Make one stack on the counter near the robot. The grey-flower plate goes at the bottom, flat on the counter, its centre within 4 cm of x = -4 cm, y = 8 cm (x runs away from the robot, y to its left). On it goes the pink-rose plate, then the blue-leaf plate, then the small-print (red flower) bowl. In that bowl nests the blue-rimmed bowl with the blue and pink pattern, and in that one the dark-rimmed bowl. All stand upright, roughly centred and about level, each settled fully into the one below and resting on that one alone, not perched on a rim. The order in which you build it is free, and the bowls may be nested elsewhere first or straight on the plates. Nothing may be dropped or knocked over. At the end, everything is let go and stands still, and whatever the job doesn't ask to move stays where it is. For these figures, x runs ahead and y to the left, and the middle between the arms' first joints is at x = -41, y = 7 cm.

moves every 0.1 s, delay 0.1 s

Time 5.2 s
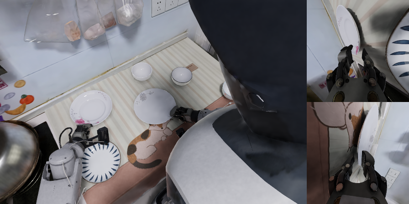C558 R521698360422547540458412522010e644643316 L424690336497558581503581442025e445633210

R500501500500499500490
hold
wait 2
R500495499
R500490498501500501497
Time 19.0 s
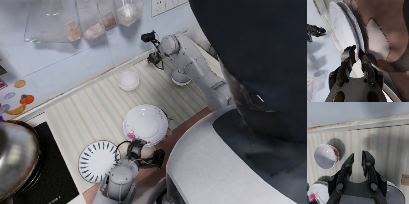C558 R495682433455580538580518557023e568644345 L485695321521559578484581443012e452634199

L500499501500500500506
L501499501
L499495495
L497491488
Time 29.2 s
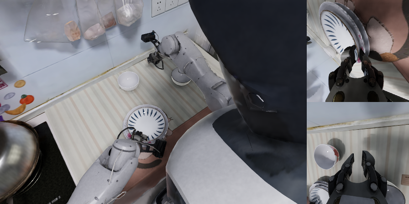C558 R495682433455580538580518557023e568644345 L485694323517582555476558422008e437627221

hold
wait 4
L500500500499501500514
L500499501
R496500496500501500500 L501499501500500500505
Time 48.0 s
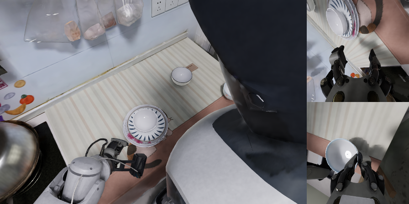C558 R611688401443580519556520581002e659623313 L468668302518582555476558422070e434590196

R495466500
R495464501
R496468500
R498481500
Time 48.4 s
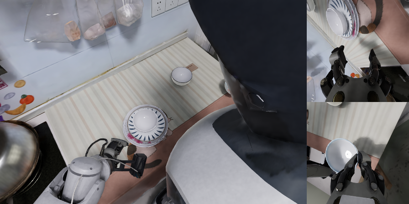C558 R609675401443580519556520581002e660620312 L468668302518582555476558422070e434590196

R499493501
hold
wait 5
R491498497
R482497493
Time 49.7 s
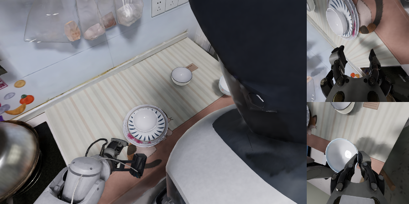C558 R597672396443580519555520581002e660620311 L468668302518582555476558422070e434590196

R468497487500498500499
R464497485500497500499
R478498491
R477497490
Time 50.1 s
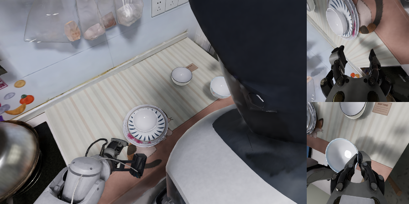C558 R585671392443580517553520583002e660621312 L468668302518582555476558422070e434590196

R472497489500499500499
R463496485500497501499
R477498491e497505507
R477498491500498500499e496505508
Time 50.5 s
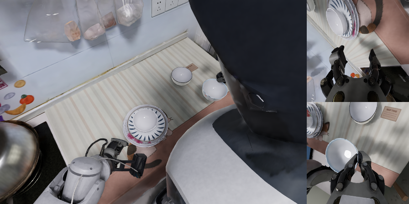C558 R575671387443580516552520583002e659620316 L468668302518582555476558422070e434590196

R471497489500499500499
R464495485501497500499
R478497491
R478497491500497500499
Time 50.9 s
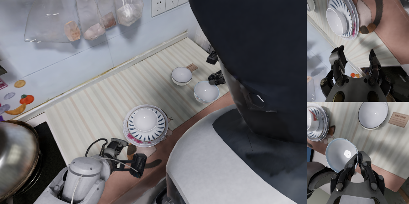C558 R564670383443580516550520584002e658620321 L468668302518582555476558422070e434590196

R471498489
R464496485
R478497489
R478497490501497500499
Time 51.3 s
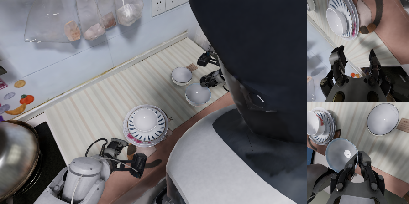C558 R554669379442580515550520584002e657616330 L468668302518582555476558422070e434590196

R471497489
R465496485500496500499
R479497490501496499499e491485525
R481498492501497498499e488473530
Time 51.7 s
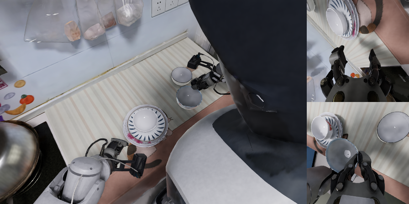C558 R543668375442580513547520586002e653611340 L468668302518582555476558422070e434590196

R470496490
R468495490502498499499
R472492493502498502499e481542505
R465489487500497505499
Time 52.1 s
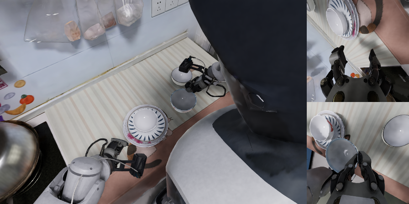C558 R533668371442581513547520586002e646616347 L468668302518582555476558422070e434590196

R468494489
R460494484
R473494490
R473494489499498502499
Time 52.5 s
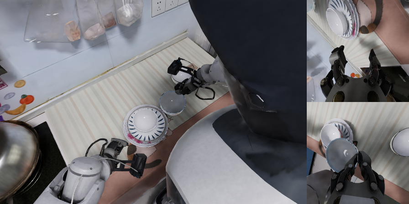C558 R522666367441580512545520587002e635629350 L468668302518582555476558422070e434590196

R470496489500498500499
R461494484500497501499
R474495490
R474495489
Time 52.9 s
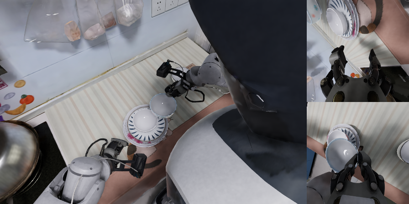C558 R512665363441580511543519588002e623635353 L468668302518582555476558422070e434590196

R470496489500499500499
R462495483499497501499
R475495490e477498511
R478506491e483498508
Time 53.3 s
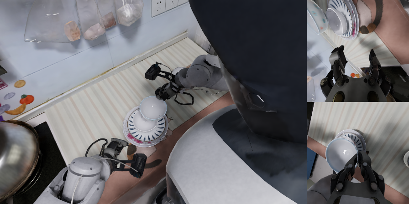C558 R501664358441580509542521588002e612639355 L468668302518582555476558422070e434590196

R477515493
R479515490500498500499
R488516492
R495518498
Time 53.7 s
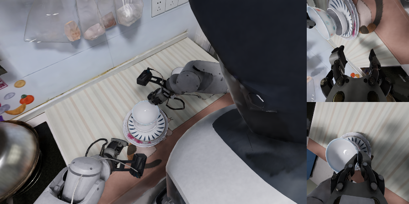C558 R494670357441580510541520589002e607640356 L468668302518582555476558422070e434590196

R499521498
R499516498
R500513498
R499510498
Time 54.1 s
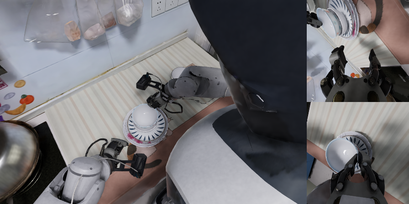C558 R494677357441580509541520589002e608642354 L468668302518582555476558422070e434590196

R499509498
R499507498
R499507498
R499507499
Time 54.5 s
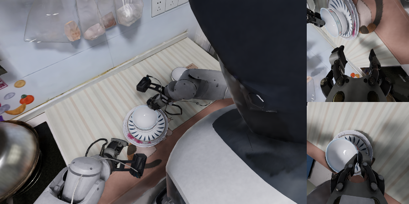C558 R494680356441580509541520589002e608642353 L468668302518582555476558422070e434590196

R500507499
R499504499
R499502499
hold
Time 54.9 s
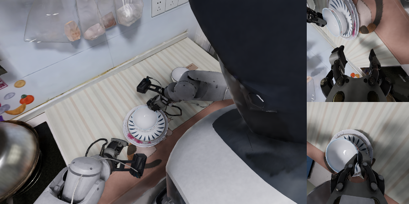C558 R494681356441580509541520589002e609643353 L468668302518582555476558422070e434590196

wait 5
R500500499500500500515
R500500500500500500515
R500499501500500500520
R500498501500500500511
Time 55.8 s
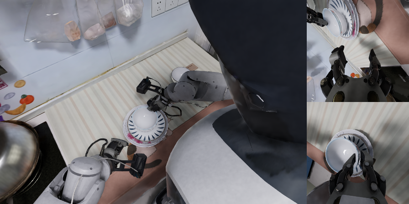C558 R494682356441580509541520589018e608643353 L468668302518582555476558422070e434590196

R500490501500500500506
R500482501
R507476512501503501500
R515476521501505500500
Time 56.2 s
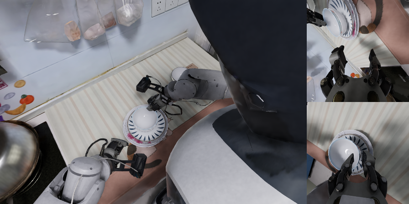C558 R495677357441580509541520589024e610641354 L468668302518582555476558422070e434590196

R522486530501506500500
R523494532501506500500
R526500532501507499500
R516500520501505500500
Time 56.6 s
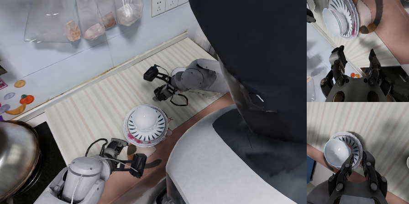C558 R503673368443581515549519585024e616638355 L468668302518582555476558422070e434590196

R516500519500504500500
R521500523500505500500
R526500533501507500500
R517501521501505499500
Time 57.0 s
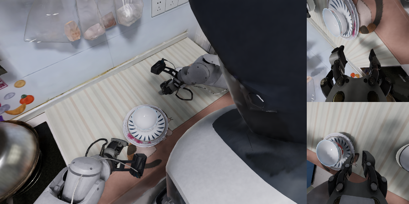C558 R511674378444580519555519581024e623635354 L468668302518582555476558422070e434590196

R517501521501505499500e511498495
R521500524500505500500e514497494
R526501531500507500500
R517501520501505499500
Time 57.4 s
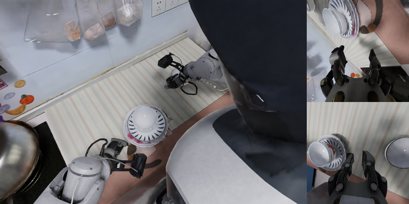C558 R519674387445580523560519577024e628633352 L468668302518582555476558422070e434590196

R517500520501505499500
R521500524500505500500
R527500532501507500500
R518501521501505499500
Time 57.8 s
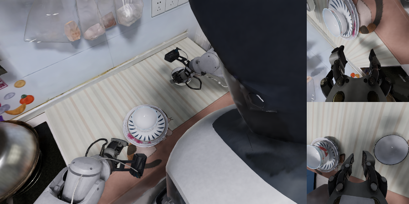C558 R525674395447580527565519573024e632631351 L468668302518582555476558422070e434590196

R517500520500504499500
R520500524500505500500
R526500532501507500500
R517500520501505499500
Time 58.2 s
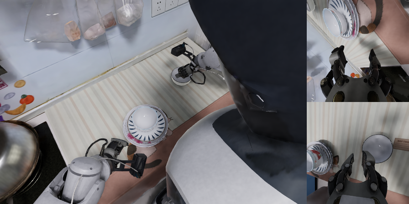C558 R533675404449580531571518568024e636628351 L468668302518582555476558422070e434590196

R517500520501505499500
R520500524500505500500
R526501531501507500500
R524504528501506499500e504501496
